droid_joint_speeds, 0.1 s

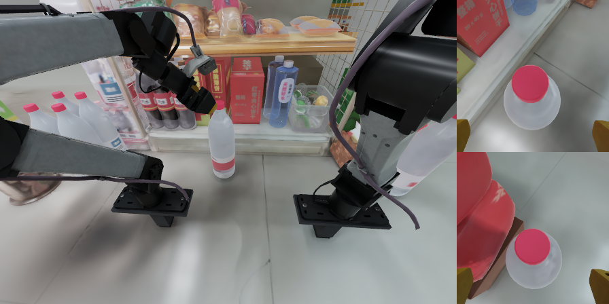R joints -58 63 55 -37 0 0, 170 -525 338, 37 -60 -71, -85 -53 0, 88. L joints -17 52 51 -52 26 30, 208 113 335, 39 -57 -72, -82 -57 1, 89. Camera -246 1 549, 74 9 -67, 8 -100 -4

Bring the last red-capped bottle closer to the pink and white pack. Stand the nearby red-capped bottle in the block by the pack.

[-0.01, 0.02, -0.22, 0.28, -0.01, -0.01, 0.05, -0.15, -0.03, -0.31, 0.39, -0.12, -0.19, 0.05]
